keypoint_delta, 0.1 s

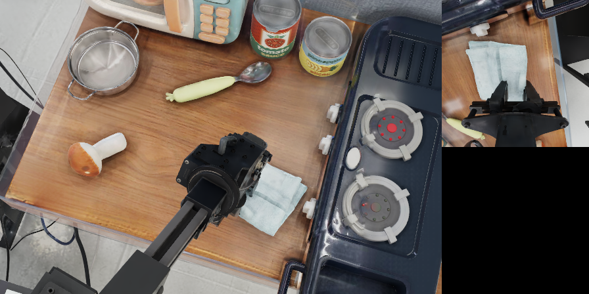R 19 717 191, -1 100 0, -55 -1 -83, 27. Camera 771, 0 94 34, 100 0 0

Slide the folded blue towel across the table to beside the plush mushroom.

R491499501485501479517501524
